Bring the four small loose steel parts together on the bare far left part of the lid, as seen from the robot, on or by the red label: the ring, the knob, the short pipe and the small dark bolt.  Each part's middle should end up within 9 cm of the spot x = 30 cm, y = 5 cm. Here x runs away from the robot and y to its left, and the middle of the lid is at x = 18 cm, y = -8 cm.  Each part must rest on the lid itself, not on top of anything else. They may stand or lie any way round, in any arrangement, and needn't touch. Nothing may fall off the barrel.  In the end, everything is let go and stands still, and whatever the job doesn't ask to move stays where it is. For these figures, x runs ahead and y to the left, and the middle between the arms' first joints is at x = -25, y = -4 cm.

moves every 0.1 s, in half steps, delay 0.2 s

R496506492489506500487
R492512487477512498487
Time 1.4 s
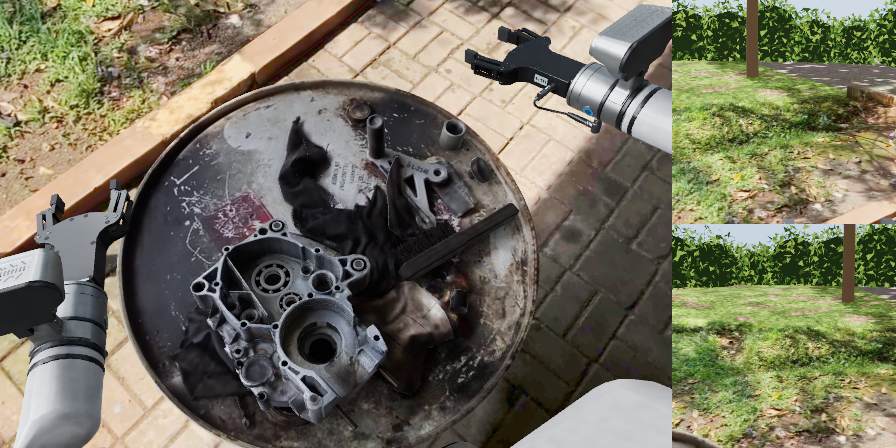C563 R552621385440528575578500562060e598612270 L428622325474527593596497528062e470614200

R486514480474514495492
R486514478472516495500e494500506
R483516477472518495500e492498512
R490514480475520491500
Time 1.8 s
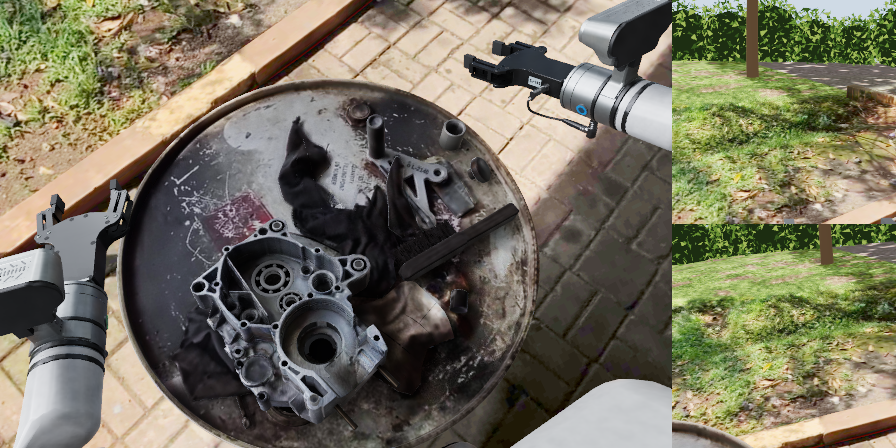C563 R550625380449545574585513551050e595612271 L428622325474527593596497528062e470614200

R488512479475522493500
R481512476474522495500e474492531
R480512478476524496500e479488535
R489512482479524493500
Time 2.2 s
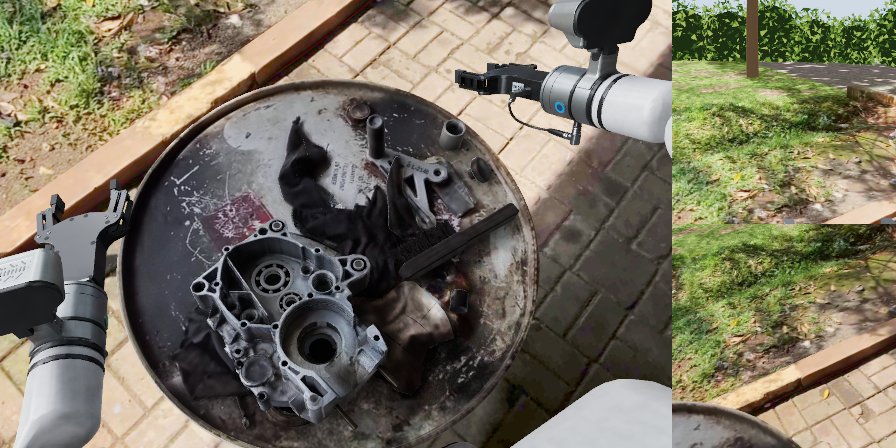C563 R547629375464561571593519531050e590611276 L428622325474527593596497528062e470614200

R489510482481526493500
R480512478480526495500
R479514476481528493500e509462565
R489512482482530490500e518450576
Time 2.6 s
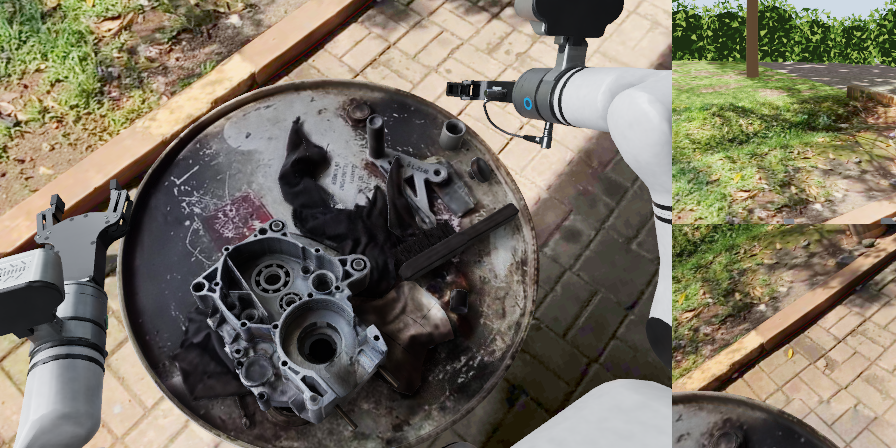C563 R544632370480573566598520508050e585606285 L428622325474527593596497528062e470614200

R504508489488528487500
R496506488489528490500
R492508487490524492500
R491506489492520493500
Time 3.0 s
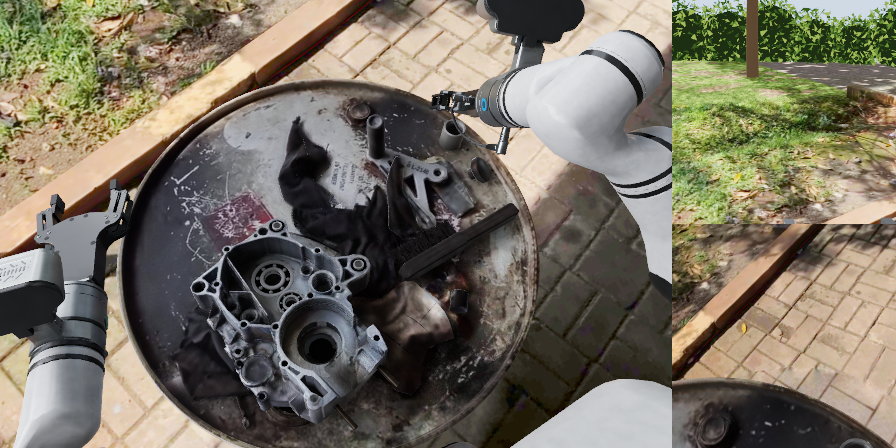C563 R543636366498580560598513485050e582599295 L428622325474527593596497528062e470614200

R491506489494520494500
R493504489494518494500
R494504492496516494500
R493506491496514494500e478470520
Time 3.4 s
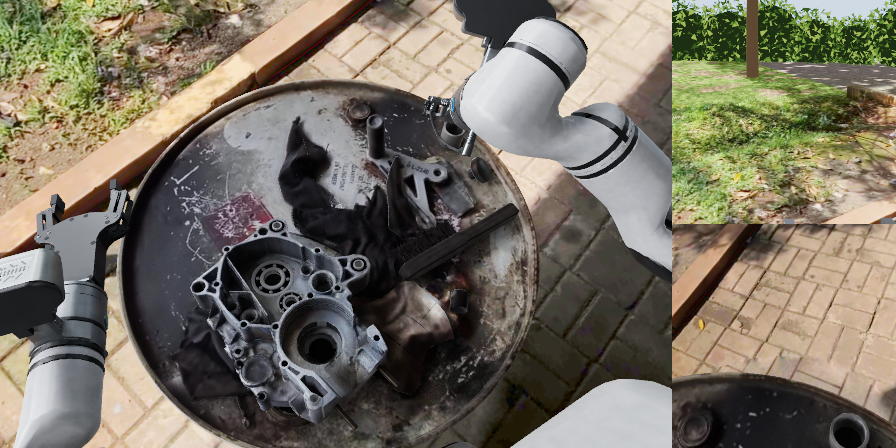C563 R542637364509583555595509471050e576594299 L428622325474527593596497528062e470614200

R493506489496514494500e479470518
R496502492498514495500
R494504492498516495500
R493506489498516495500
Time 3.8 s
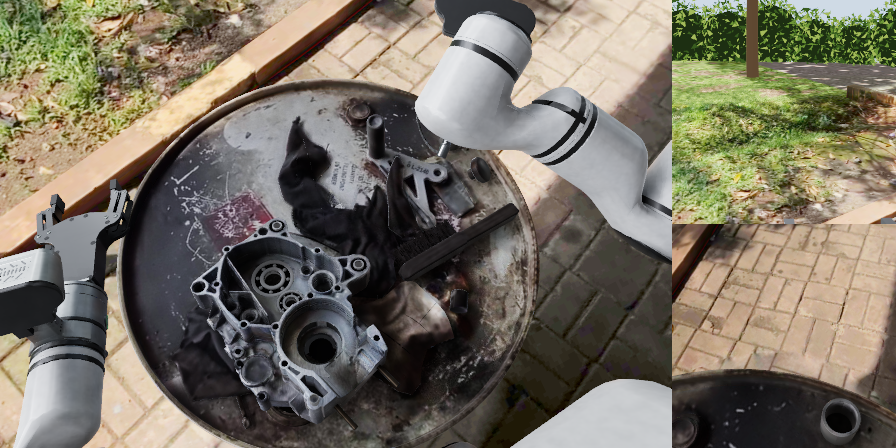C563 R541639362519584551591504459050e570588302 L428622325474527593596497528062e470614200

R491506489498514495500e475468512
R491506489498514493500e476464515
R498498499499508496500
R497496501
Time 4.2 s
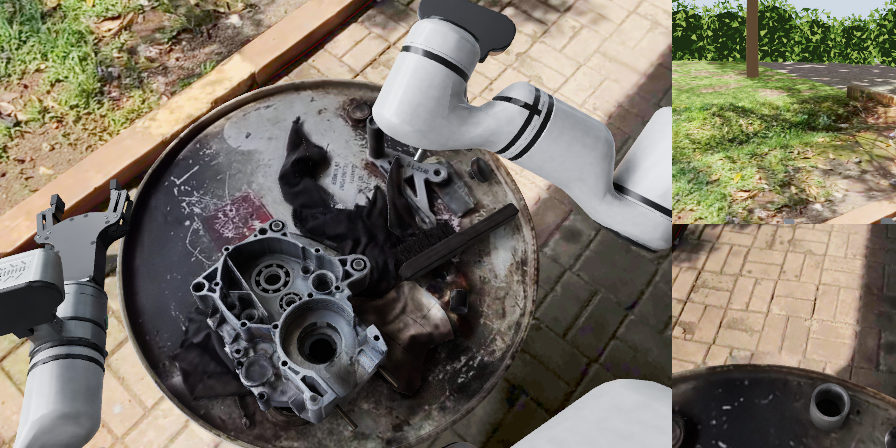C563 R540640360527584547586500449050e565585303 L428622325474527593596497528062e470614200

hold
hold
hold
R506506513500504500500 L509504486492500499460
R513512524500506500500 L521508471483502500460
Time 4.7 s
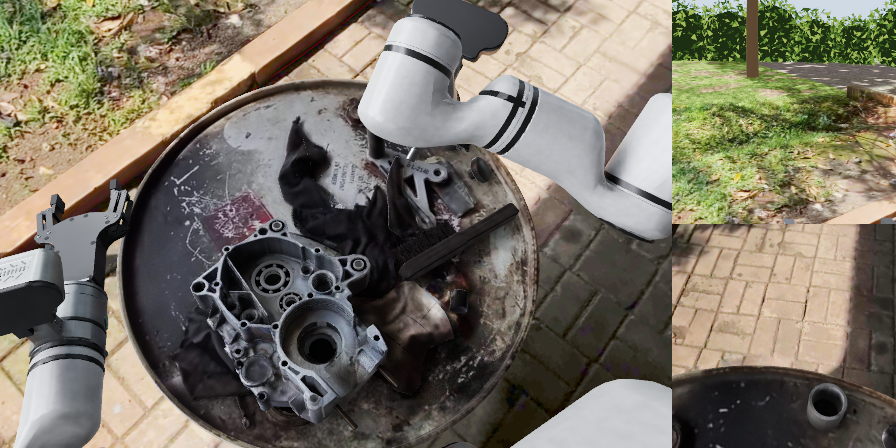C563 R540640360528584547586500449050e563582303 L429622325474528592596498528056e471614200

R515516529500508500500 L532510456473502499472
R515518529500508500500e504476514 L538514445467502497491e467492493
R510512520e507476515 L530506464479502499500e451488487
R509510518 L523506459477506507500
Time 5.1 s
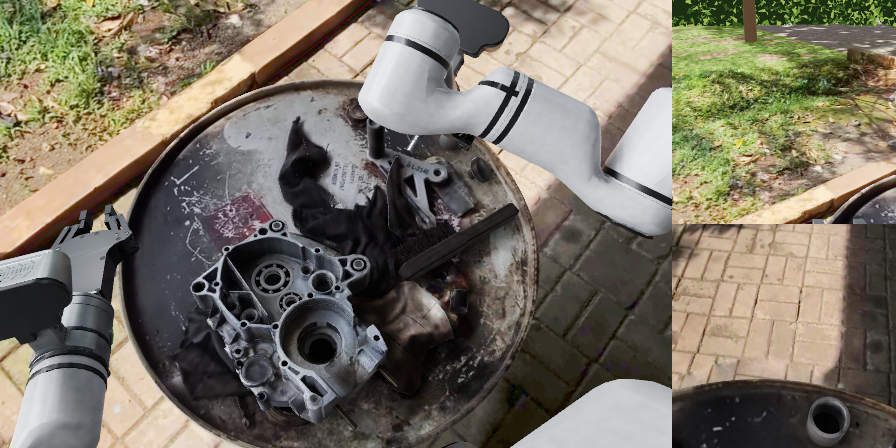C563 R542644364530584545583500445050e563581304 L435625317476544587596498528021e470614200

R509516518 L529514447468506501500
R509516511500502500500 L528504463477504500500
R507516509 L528504463477504500500e442476522
R505516510e502490505 L536510451471506498500e429468533
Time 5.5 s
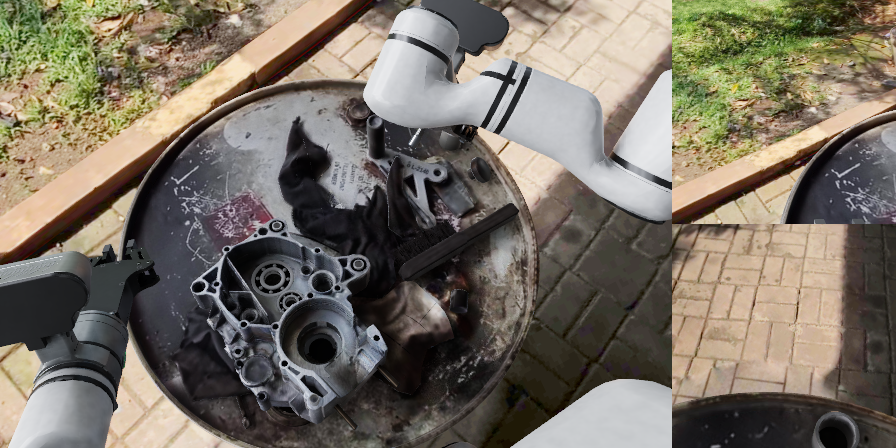C563 R544646368531584545583500444050e564579306 L440627308478559578597504524021e461611202

R504512508e504488508 L521504463477508505500
R506508508 L523504464478506503500
R506510508 L535510449469506498500
R504510506 L528504463477506498500
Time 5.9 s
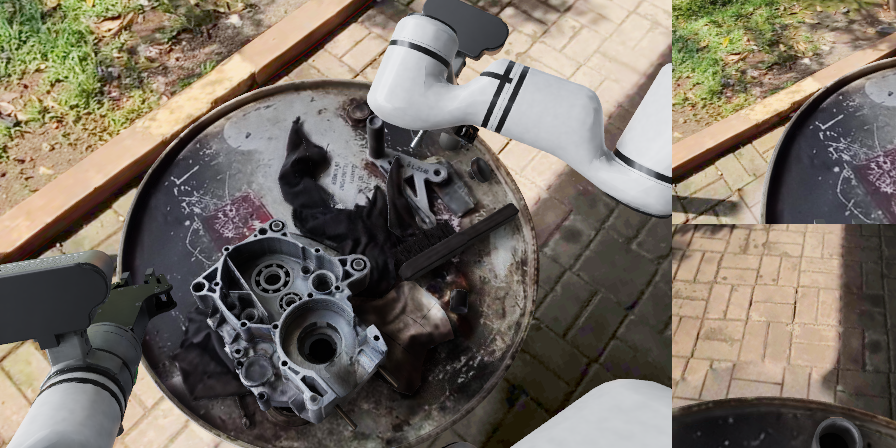C563 R545649369531584545582500443050e565578306 L448631298482575564598507519021e452606210

R503510503 L527502465479508499500
R503512503 L536510451471508498500e469464553
R503510503 L527506465479506499500e467464539
R505510504 L521504465478508501500
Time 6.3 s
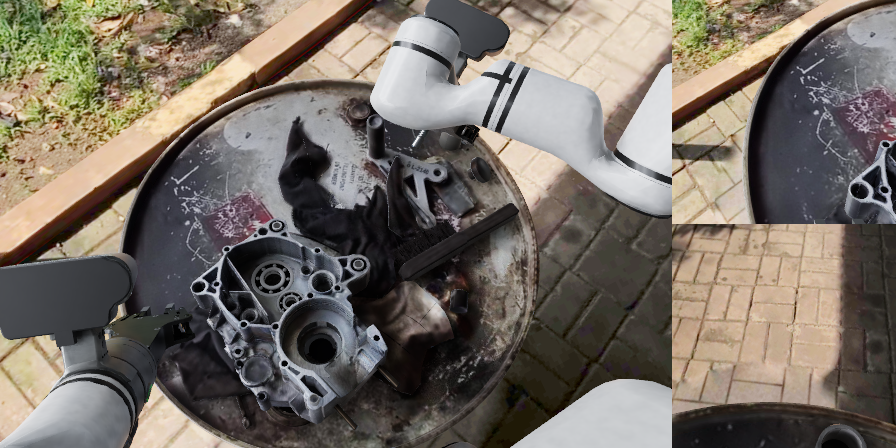C563 R546651370531584545582500443050e565578306 L455633289487586550599507514021e448601219

R504512506 L530512449469508498500
R504514506 L536510451470508496500
R504514506 L530508457473508497500e460446529
R504512506 L519506462477508498500
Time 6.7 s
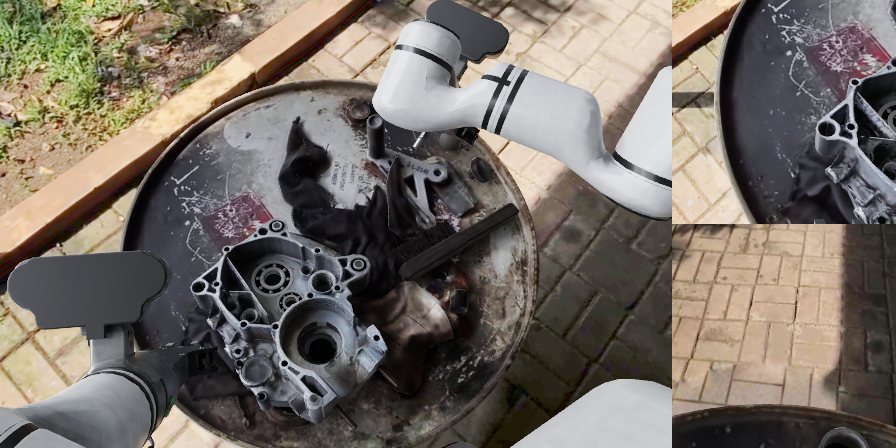C563 R546653371531584545582500443050e565579306 L462635280491594534599506509021e444596226

R504510506 L516504467482506498500
R503508503 L519504471484504499500e484472516
R501506503 L516504474485506499500e485470514
R502504501500500500474 L511502481488506498500
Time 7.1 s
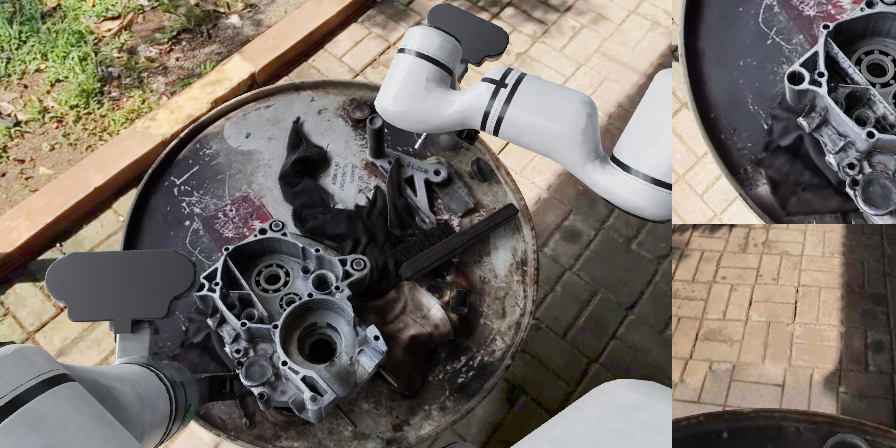C563 R547655372531584545582500443050e564579306 L467637271495598519600504503021e440589231

R500502500500500500474 L510504482488502498500
R500500500500500500484 L510504482490502499500e487474508
R500500500501500498490 L514504484490504499500e480468504
R500500500501498498490 L504500489494502500500
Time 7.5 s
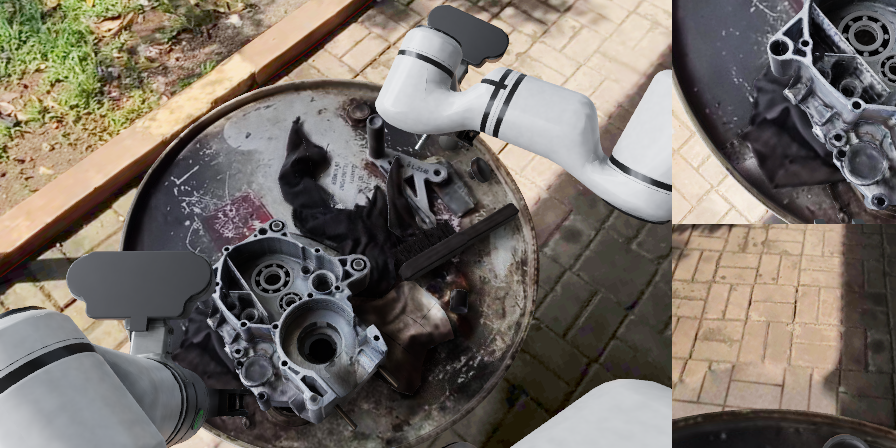C563 R548655373531584545582500443035e564579305 L470638267497599511600503500021e438585233

R498500499500498500490 L505500491494502498500
L506502489494502498500e485474501
L506502489494502500500e480464504
L503500491494502500500
